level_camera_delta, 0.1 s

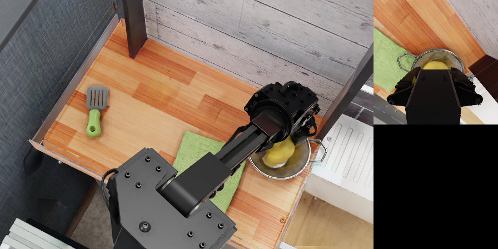R 134 719 245, 0 100 1, 94 0 35, 50. Camera 766, 0 93 36, 100 0 0

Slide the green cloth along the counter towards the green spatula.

R502500500501500500501
